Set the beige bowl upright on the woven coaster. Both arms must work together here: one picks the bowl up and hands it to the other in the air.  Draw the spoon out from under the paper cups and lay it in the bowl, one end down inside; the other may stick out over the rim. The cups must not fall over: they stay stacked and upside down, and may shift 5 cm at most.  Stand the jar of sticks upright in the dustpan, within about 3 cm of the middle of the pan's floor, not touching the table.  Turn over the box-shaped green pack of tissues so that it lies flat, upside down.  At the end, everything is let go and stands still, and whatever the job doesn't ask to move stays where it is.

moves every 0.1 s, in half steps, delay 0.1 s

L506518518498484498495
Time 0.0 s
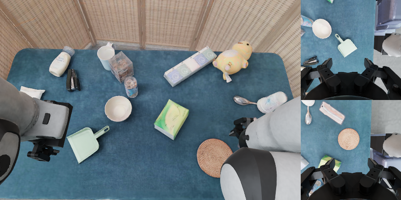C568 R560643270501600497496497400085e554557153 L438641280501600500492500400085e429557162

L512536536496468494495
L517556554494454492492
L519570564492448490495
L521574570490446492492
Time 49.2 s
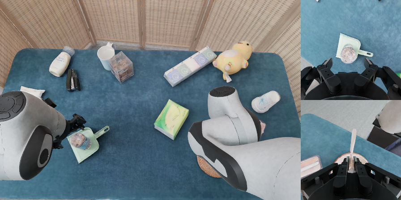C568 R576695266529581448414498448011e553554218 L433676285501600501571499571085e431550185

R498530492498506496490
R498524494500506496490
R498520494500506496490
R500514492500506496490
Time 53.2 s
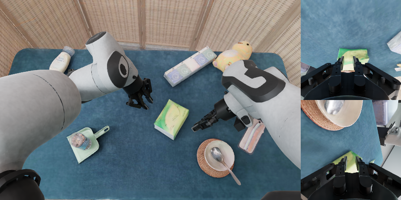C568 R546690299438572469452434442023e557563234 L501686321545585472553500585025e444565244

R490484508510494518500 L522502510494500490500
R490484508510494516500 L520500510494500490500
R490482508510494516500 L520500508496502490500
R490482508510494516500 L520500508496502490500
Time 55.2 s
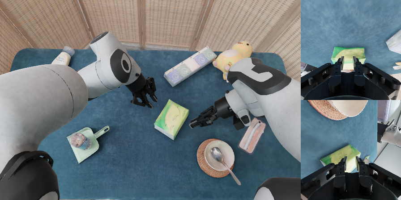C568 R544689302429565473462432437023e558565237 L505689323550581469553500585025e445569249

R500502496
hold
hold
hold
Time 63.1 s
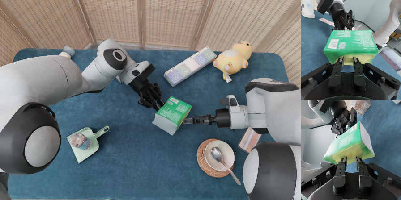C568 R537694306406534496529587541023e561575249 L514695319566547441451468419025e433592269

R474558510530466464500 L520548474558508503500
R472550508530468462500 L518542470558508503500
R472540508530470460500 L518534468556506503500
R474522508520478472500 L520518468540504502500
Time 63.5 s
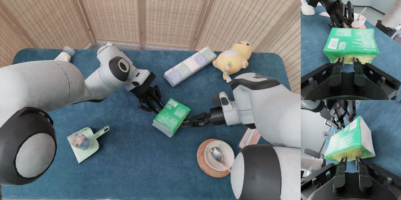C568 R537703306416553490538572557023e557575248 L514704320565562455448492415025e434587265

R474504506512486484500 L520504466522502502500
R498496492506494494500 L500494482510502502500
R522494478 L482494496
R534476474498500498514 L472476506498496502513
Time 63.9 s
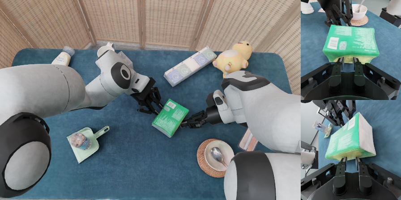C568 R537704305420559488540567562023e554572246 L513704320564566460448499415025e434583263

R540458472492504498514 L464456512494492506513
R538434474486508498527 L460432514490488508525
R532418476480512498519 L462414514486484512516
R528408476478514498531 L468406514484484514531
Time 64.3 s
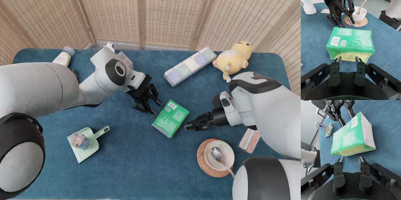C568 R542699303420559489542568560041e556569243 L509700322565565460451496413043e433581261

R524406476476514498525 L472404512484482516522
R524406474474516498533 L472406510484482516529
R524408472474516498525 L472410510484482516519
R518436478480510498516 L478436504488486512516
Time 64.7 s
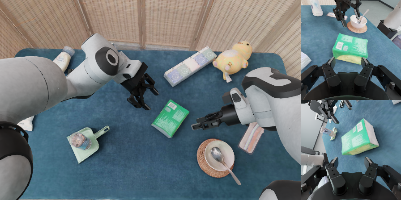C568 R546686301420559489547573550072e558563234 L505687324564565461458487410073e432575257

R512462482486506498509 L484462500492490508509
R506484486490502498500 L492484496494494506500
R504498488490500498500 L496496494494496504500
R504504490492500498500 L496498494496496504500
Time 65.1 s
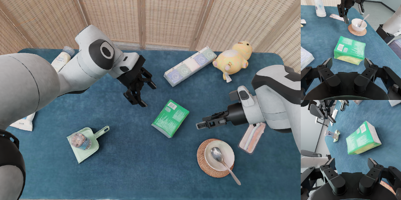C568 R547679300420559490549574545085e560559228 L503680325564566461462484409085e432572254

R504504492492500498500 L496500494496496504500
R504502494494500498500 L496500496
L498500496
L498498496
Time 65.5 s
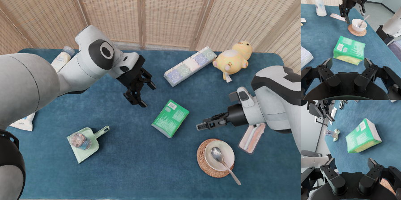C568 R548680298421560488550575543085e560559228 L503680325564566461463481409085e432572254

L498498496
L498498496
R500498504
R500498504
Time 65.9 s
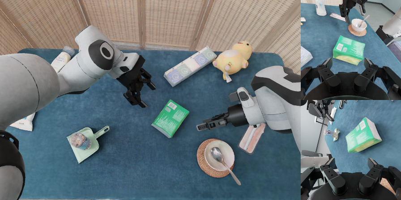C568 R547680298420559488550576542085e560559228 L503680324564566461464481409085e432572253

R500498504
hold
hold
hold
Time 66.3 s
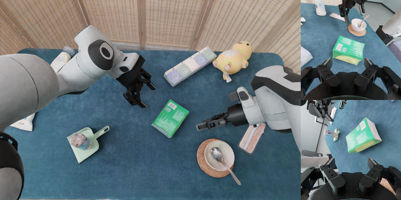C568 R547680298420559488550575543085e560559228 L502680324564566461464481409085e432571253

hold
hold
hold
hold
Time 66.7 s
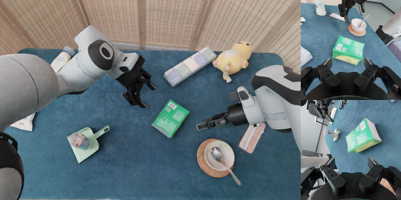C568 R547680298420559488550575543085e560559228 L502680324564566461464481409085e432571253

hold
hold
hold
hold
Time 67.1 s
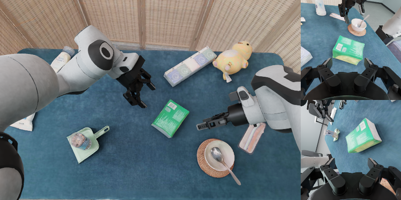C568 R547680298420559488550575543085e560559228 L502680324564566461464481409085e432571253

hold
hold
hold
hold
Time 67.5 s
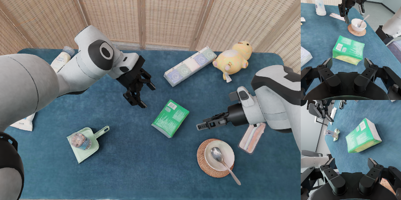C568 R547680298420559488550575543085e560559228 L502680324564566461463481409085e432571253

done
